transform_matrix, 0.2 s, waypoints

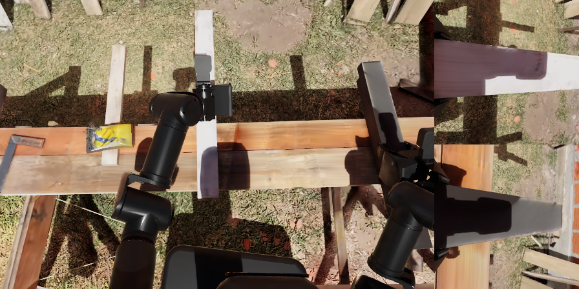R 481 -474 53, 74 4 -67, 5 -100 0, 69. L 676 88 21, 55 1 -83, 1 -100 0, 63. Camera 159 60 1014, 33 -1 -94, -2 -100 0
right matrix: 0.666 0.054 0.744 0.481 0.039 -0.999 0.038 -0.474 0.745 0.003 -0.667 0.053; gripper: 0.069
left matrix: 0.834 0.015 0.552 0.676 0.010 -1.000 0.012 0.088 0.552 -0.005 -0.834 0.021; gripper: 0.063

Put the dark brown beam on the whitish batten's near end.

right matrix: 0.662 0.048 0.748 0.481 0.034 -0.999 0.035 -0.474 0.749 0.002 -0.663 0.053; gripper: 0.028
left matrix: 0.832 0.007 0.554 0.676 0.002 -1.000 0.011 0.088 0.554 -0.008 -0.832 0.022; gripper: 0.022
